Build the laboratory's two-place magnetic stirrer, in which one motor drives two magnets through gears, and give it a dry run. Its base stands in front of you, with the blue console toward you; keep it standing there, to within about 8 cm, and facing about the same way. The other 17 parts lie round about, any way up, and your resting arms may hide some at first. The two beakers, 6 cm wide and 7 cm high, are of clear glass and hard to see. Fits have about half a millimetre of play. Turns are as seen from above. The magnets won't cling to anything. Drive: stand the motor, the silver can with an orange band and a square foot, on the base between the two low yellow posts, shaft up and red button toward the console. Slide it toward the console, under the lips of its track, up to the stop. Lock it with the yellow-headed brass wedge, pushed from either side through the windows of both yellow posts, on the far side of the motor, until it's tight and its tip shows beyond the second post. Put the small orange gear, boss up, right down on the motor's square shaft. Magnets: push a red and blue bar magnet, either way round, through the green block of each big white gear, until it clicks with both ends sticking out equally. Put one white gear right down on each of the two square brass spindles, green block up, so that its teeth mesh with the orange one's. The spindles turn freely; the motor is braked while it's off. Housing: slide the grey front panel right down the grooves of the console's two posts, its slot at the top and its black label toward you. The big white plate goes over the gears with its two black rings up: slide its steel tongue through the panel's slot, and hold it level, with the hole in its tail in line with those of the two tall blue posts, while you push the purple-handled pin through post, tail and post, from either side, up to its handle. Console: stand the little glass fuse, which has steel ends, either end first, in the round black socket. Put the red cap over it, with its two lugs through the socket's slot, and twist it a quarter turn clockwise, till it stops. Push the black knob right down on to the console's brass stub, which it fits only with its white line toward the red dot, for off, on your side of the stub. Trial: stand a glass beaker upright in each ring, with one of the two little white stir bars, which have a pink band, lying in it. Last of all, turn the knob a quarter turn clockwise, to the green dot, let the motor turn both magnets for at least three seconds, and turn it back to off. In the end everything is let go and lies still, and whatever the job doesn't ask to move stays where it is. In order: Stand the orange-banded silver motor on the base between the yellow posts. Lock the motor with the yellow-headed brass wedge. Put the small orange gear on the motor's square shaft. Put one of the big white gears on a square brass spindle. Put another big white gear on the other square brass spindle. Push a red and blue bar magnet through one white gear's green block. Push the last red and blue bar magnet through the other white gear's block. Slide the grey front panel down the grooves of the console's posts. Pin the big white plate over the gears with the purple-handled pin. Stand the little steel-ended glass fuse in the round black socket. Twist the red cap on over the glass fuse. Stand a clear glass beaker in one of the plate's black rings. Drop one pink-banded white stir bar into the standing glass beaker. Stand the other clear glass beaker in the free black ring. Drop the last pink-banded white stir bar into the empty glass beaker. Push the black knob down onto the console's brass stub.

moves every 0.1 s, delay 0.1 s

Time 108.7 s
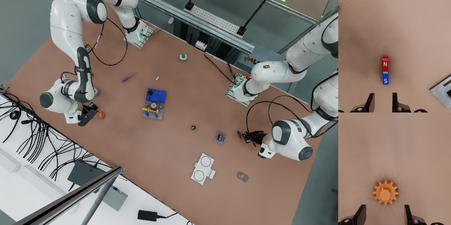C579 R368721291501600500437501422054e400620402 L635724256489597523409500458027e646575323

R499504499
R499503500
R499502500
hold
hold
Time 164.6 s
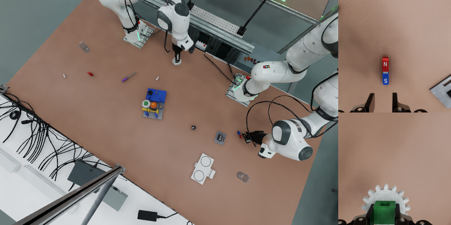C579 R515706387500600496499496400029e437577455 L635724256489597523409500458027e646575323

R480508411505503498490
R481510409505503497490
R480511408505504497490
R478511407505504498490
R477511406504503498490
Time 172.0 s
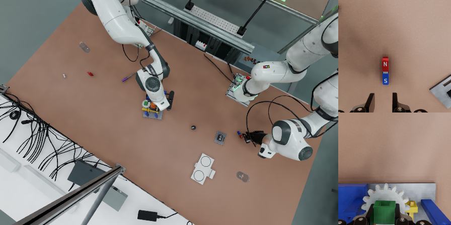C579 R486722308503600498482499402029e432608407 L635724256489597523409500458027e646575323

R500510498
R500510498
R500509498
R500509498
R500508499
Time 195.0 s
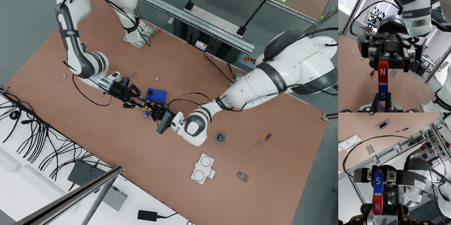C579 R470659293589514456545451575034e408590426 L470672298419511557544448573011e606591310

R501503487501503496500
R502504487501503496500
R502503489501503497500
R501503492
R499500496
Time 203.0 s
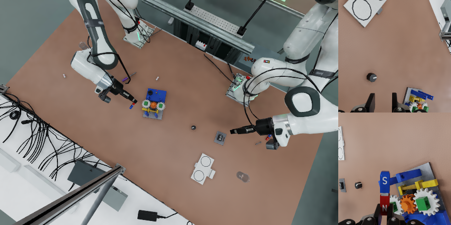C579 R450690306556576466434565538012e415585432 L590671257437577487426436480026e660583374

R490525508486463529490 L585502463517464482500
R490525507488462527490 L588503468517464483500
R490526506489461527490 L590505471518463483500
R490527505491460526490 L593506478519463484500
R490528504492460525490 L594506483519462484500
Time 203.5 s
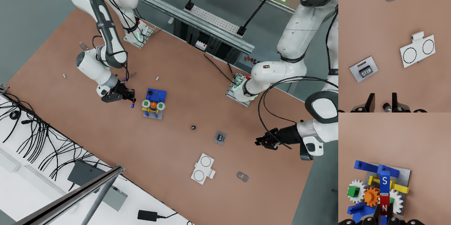C579 R445697310540588475408538490012e416585432 L621670244460589478440456433026e648582374

R491530503494459523490 L595506490519462484500
R491532503496458522490 L595506495519461485500
R491533503498456521490 L589516501518461485500
R491533502500456521490 L583525505518461485500
R491531500502455519490 L568547508518460485500
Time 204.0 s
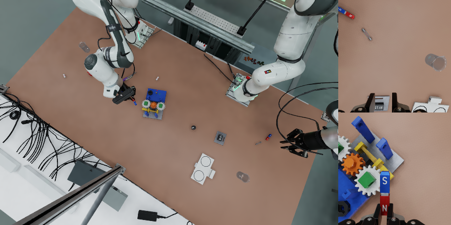C579 R441706315522596484420509441012e417586430 L655673240484597482481479404026e638579365

R491530498503455518490 L556563508517460485500
R492530496505456517490 L546578507516460485500
R491531496506457516490 L541588508516461485500
R496534493506465512490 L539591507515462486500
R499536491505473509490 L537590504514462486500
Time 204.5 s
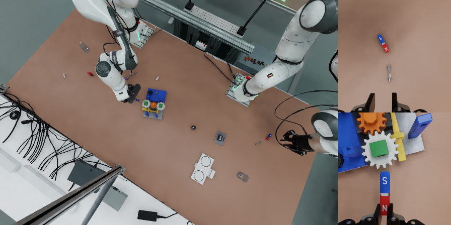C579 R437714319506600496461498408012e417589425 L673696243507600498536496407026e637575346

R502537489504483506490 L534582500513466488500
R504537488503490504490 L530575495511469490500
R506528487502494503490 L520550491508480494500
R507519485501495503490 L512529489504491498500
R508513484500496503490 L508512491
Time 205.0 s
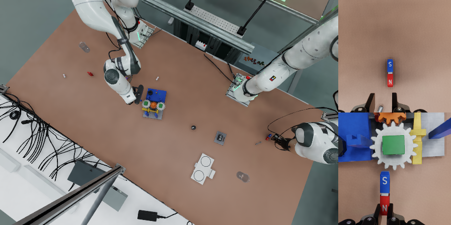C579 R438723320502600501477501403012e417593420 L683723245516597517572500430026e652576319

R507509485499497503490 L508500495501502498500
R506509487500497502490 L508496499501503496500
R504510488500498502490 L507496501501503496500
R502510488 L505497502501502497500
R502510489 L504498503
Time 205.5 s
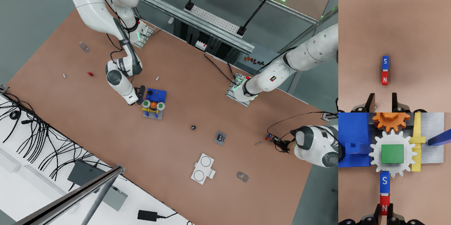C579 R440723319502600500479501402012e417594418 L684725243517597518572500431026e656577315

R502511489 L503498503
R502511489 L502498502
R502511489 L501498501
R502510490
R501508493
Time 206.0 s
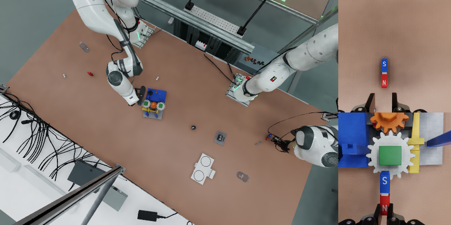C579 R441724317501600500480500402012e417595417 L685725243518597519572500430026e656577315

R499504496
hold
R499497501
R499496502
R500497503
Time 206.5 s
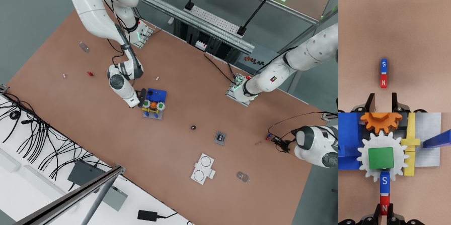C579 R441727315500600501480501402012e417598415 L685724243518597518572500430026e656577315

R500497503
R499497503
R499497503
R499497503
R499497503
R499497503
R499498503
R499499503
R500500503
R500501503
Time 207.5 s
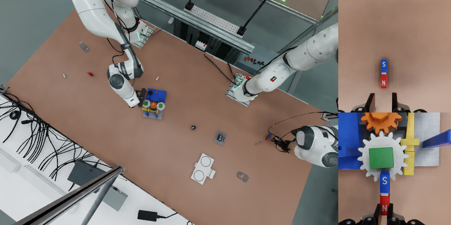C579 R441726315500600501480501402012e417597415 L685724243518597519572500430026e656577315

R500501502
hold
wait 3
R500500496499496500490
R500500493499492500490
R501500493499492500490
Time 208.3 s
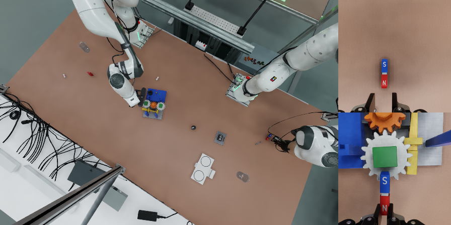C579 R441726316499600501481501402012e418597415 L685724243518597519572500430026e656577315

R503500493500493499490
R503500493500495499490
R503500493500496499490
R503500493500496499490
R503500493500496499490
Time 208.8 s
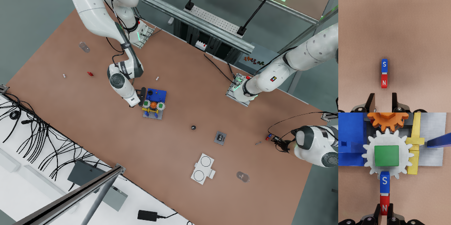C579 R440726316499600501485500401012e418597415 L685724243518597519572500430026e656577315

R503500494
R503502496
R502503498
R501504499
R500505499
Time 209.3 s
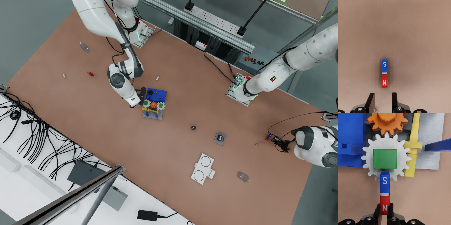C579 R441725315499600500488500401012e418597415 L685724243518597519572500430026e656577315

R500504499
R500503499
hold
hold
hold
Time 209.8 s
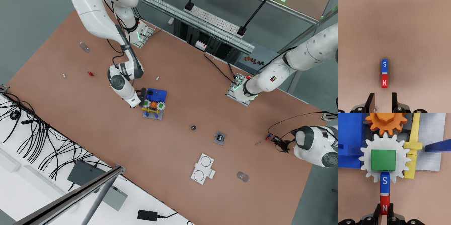C579 R441726314500600501488501401012e417598414 L685724243518597519572500430026e656577315

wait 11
R499499501
R500498502
R500498502
R500498502
R499498502
R499498502
R499498502
R499498502
R499498502
R499499502
R500499502
R500500502
hold
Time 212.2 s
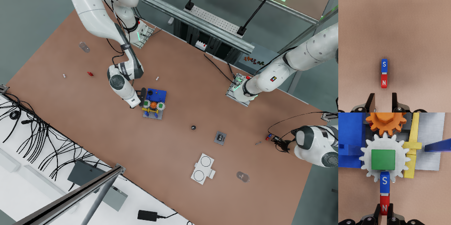C579 R441726315500600501488501401012e417598414 L685724243518597518572500430026e656577315

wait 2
R501500499
R502500499
R503500499
R504500499
R504500499
R506500498
R507501498
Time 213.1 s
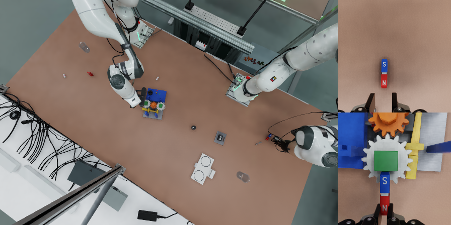C579 R442726315500600501488501401012e417598415 L685724243518597518572500430026e656577315

R509501497
R510501497
R510501497
R511502496
R513502496
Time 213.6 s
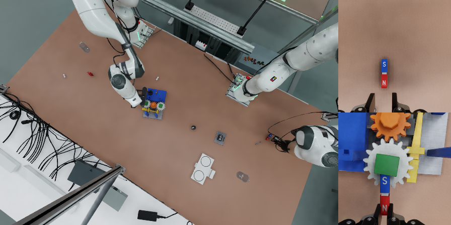C579 R443725315500600501489501401012e417598415 L685724243518597518572500430026e656577315

R515502495
R517502495
R518502495
R520503495
R521503495
R523503495
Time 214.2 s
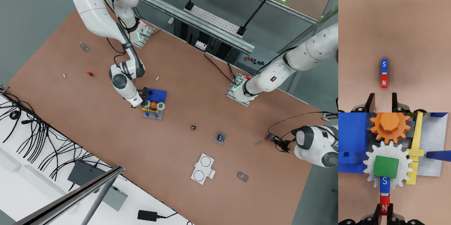C579 R444725315499600500489500401012e418598415 L685724243518597518572500430026e656577315

R525503495
R500500500500500500490
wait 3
R503500500
R505501499
R508501499
R510501498
R512502498500501499490
R515502497
R517502497
R519503496
R522503496
R524503496500502499490
R526504495
R529504495
R530504495
R500500500500500500490
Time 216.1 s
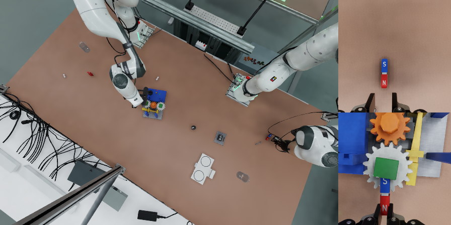C579 R444725315499600500489500401012e418598415 L685724243518597518572500430026e656577315

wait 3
R498500500
R496500501
R494500501
R492500501
R491500501
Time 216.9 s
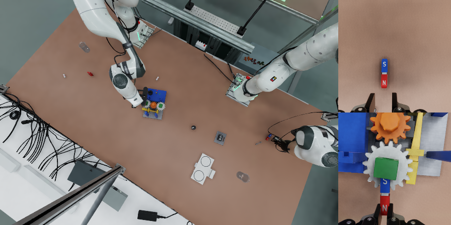C579 R444725315498600500490500401012e418597415 L685724243518597518572500430026e656577315

R491499501
R492499501
R492500500
R495500500
R498500499
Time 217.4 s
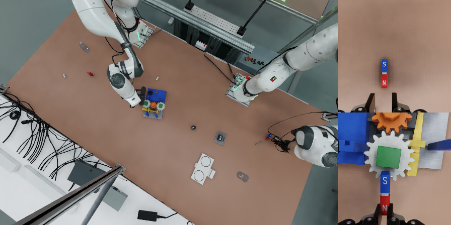C579 R440725316498600501490500401012e417597415 L685724243518597518572500430026e656577315

hold
hold
hold
hold
hold
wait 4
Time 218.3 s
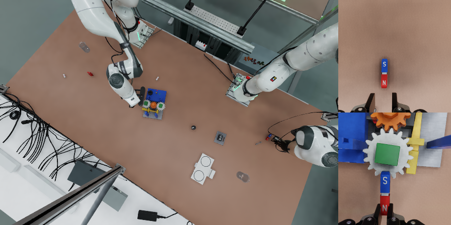C579 R440725315499600500489500401012e417597415 L685724243518597518572500430026e656577315

hold
hold
R502502502500505498490
R504503504500511496490
R504503505500514496490
R503502504500511498490
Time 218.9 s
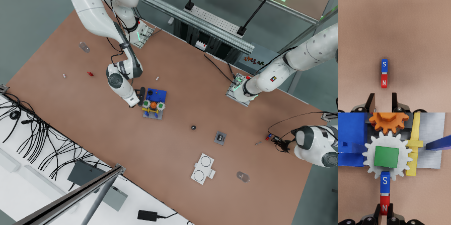C579 R441725316502600500485500401012e417597415 L685724243518597518572500430026e656577315

R503501503500507499490
R503500502500505500490
R504499501500504500490
R503499500500504500490
R503499500500503500490
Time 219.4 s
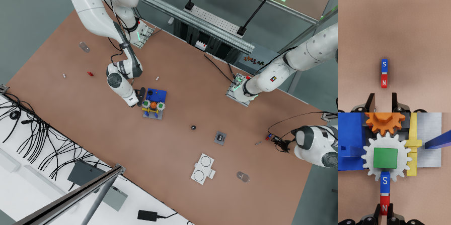C579 R441726316503600500480501402012e417596416 L685724243518597518572500430026e656577315

R503499500500503500490
R503499500500503500490
R503500500
R503500500
R502500500
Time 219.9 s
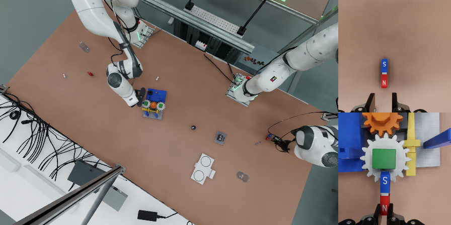C579 R442726316504600500477501403012e417596416 L685724243518597518572500430026e656577315

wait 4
R499500500
R500500500
R501500500
R501500500
R503500499
R505501498
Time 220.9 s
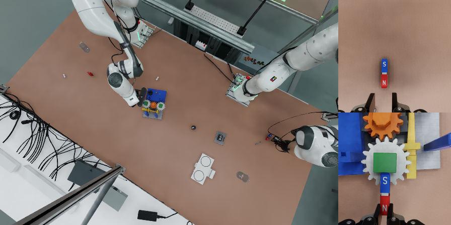C579 R443725316504600500477501403012e417596416 L685724243518597518572500430026e656577315

R506501498
R507501497
R508501496
R509501496
R511501495
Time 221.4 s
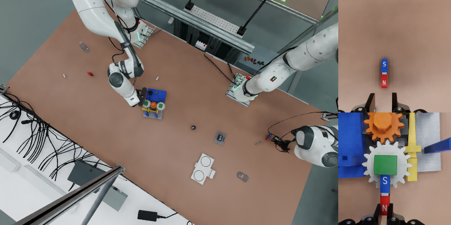C579 R444725317504600500476501403012e417596416 L685724243518597518572500430026e656577315

R513501495
R515501494
R517501493
R519501493
R519502492
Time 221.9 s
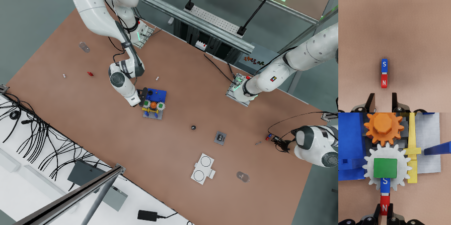C579 R445725317503600499476500403012e418596416 L685724243518597518572500430026e656577315

R518502493
R518503493
R519503492
R520504492
R519504492
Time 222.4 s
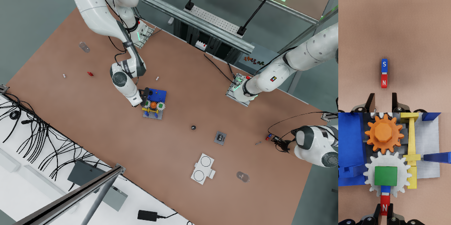C579 R448725316503600499476500403012e418596416 L685724243518597518572500430026e656577315

R517505493
R515505493
R515505493
R515505493
R514505493
R514505493
R514505493
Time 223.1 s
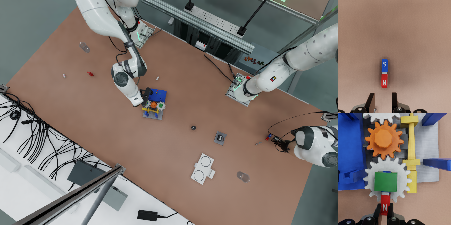C579 R449725316503600499476499403012e419597415 L685724243518597518572500430026e656577315

R513505494
R500500500500500500490
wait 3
R501500500501501499490
R502501499503502498490
R503501499503500498490
R504501498503499499490
R505501497502498500490
R506501496
R507501496499499501490
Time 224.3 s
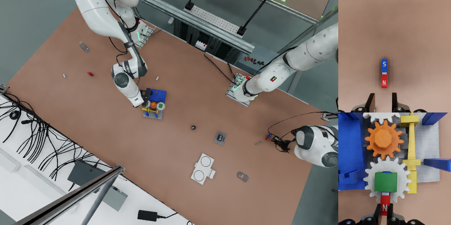C579 R449725316503600499476500403012e419597415 L685724243518597518572500430026e656577315

R508501496498501502490
R509501496497501501490
R510502496496500500490
R510502496496498499490
R510502495496497498490
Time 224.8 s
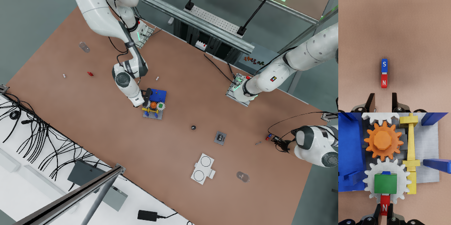C579 R450725315502600498476499403012e420597415 L685724243518597518572500430026e656577315

R506501497499498498490
R502500498502500499490
hold
hold
hold
hold
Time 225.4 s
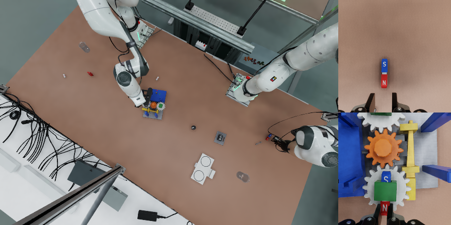C579 R452725315503600497476497403012e420597415 L685724243518597518572500430026e656577315

hold
hold
hold
hold
hold
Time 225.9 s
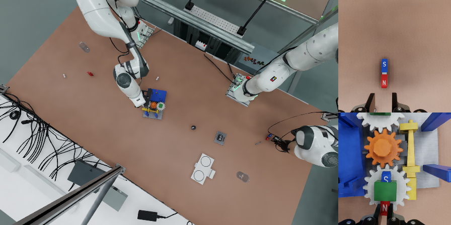C579 R452725315503600499475500403012e420598414 L685724243518597518572500430026e656577315

hold
hold
hold
R501501499
R502501499
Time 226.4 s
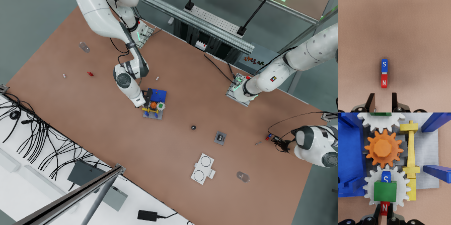C579 R452725315503600499476500403012e420598414 L685724243518597518572500430026e656577315

R502501498
R503501498
R504501498
R504501498
R504501498
R504501498
R503501498
R502500499
hold
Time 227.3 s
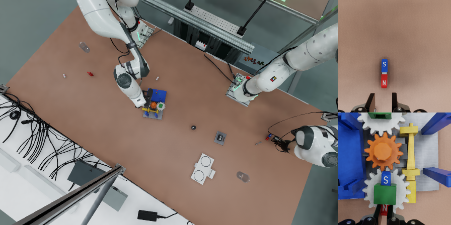C579 R453725314503600499477500403012e420598414 L685724243518597518572500430026e656577315

hold
R501500499500500500514
R501500499500500500510
R501500499500500500510
hold
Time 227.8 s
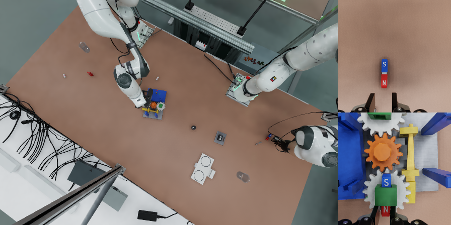C579 R453725314504600499477500403021e420598414 L685724243518597518572500430026e656577315

R499502501
R499502501
R499502501
R499502501
R499502501
R499502501
R499501501
hold
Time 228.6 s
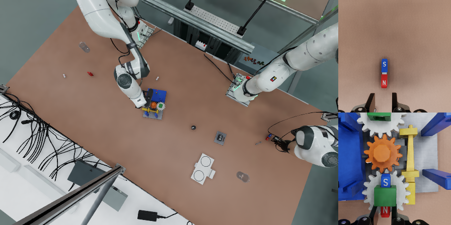C579 R454725314504600499477500403021e420598414 L685724243518597518572500430026e656577315

hold
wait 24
R498488501 L501508503495500506500
R497477502 L502515505489501511500
R490468509501497500500 L505525509485501514500
R484463517503494499500 L509531513484500514500
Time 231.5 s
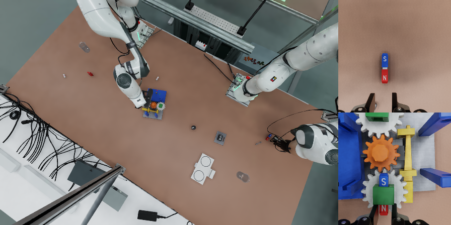C579 R453722313503600498476499403021e420597415 L684727242511599512571501430026e657577315

R470471535506486496500 L507531512489500509500
R457482550508479493500 L503532507494500505500
R445493563509474490500 L498528500498500503500
R439499569509472489500 L495526495499500503500
R439501572508471487500 L496523494
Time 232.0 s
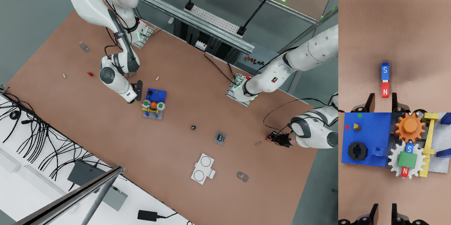C579 R439714324508599507496508400021e415590423 L687734247502600500572499430026e660578314

R442500572507471485500 L497520494
R445499571505471484514 L498518494
R446498569503471483514 L498516493
R451505564501472481514 L498514493
R455512560499473480500 L497513493
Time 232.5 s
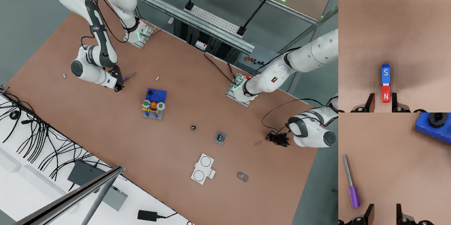C579 R414714348521595522534514407034e407585434 L686738248501600500571499430026e664579312

R466526548498476481500 L497513493
R476537537497479481500 L497513493
R491531522498486486500 L497512493
R502522509499492490500 L497511493
R507513501499496494500 L497511493
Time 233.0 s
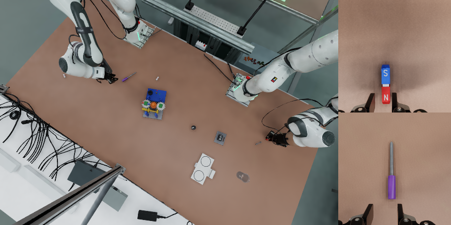C579 R400722364533590528559504419036e401585437 L686739248501600500571499429026e664580311

R507506497498497496500 L498511493
R505503495497498497500 L498510493
R505503495497498497500 L498508495
R505503495498499497500 L499505497
R504503497
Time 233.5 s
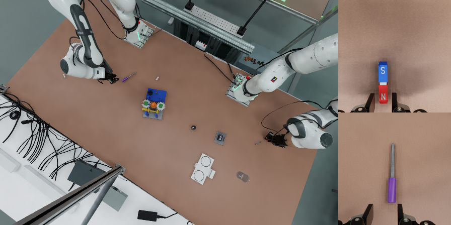C579 R401724364535589529561502421036e400586435 L686742246500600500571500430026e667581308

R503503498
R502503498 L500496501
R501503498 L500496502
L500496502
L500496502
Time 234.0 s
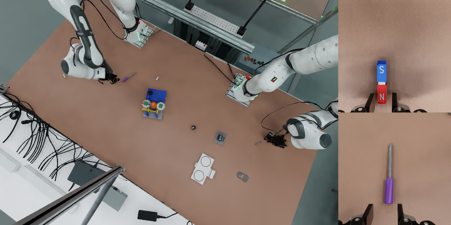C579 R402725364536589528561500421036e399586435 L686742245499600500571501430026e668582307

L500496502
L500496502
L500496502
L500496502
L500497502
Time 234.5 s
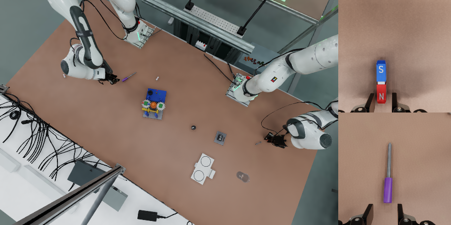C579 R402725363536589528561500421036e399587435 L686742245500600500571500430026e668582307

L499498503
L499499504
L499500503
hold
hold
